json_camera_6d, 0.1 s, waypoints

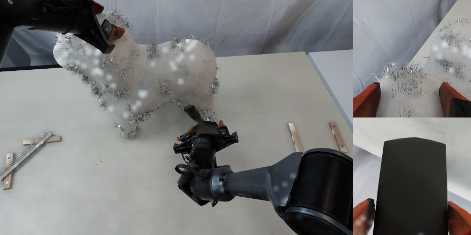R 85 33 702, 20 -48 86, -92 21 33, 68. L -144 -202 531, 43 -24 87, 66 75 -12, 59. Camera 701, 3 -56 -83
{"right": {"position": [0.085, 0.033, 0.702], "rotation": [0.342, 0.853, 0.395, -0.918, 0.213, 0.334], "gripper": 0.068}, "left": {"position": [-0.144, -0.202, 0.531], "rotation": [0.621, -0.622, -0.478, 0.655, 0.746, -0.120], "gripper": 0.059}}

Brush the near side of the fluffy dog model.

{"right": {"position": [0.078, 0.028, 0.684], "rotation": [0.061, 0.909, 0.412, -0.981, -0.023, 0.195], "gripper": 0.028}, "left": {"position": [-0.143, -0.213, 0.507], "rotation": [0.604, -0.637, -0.479, 0.672, 0.730, -0.123], "gripper": 0.060}}
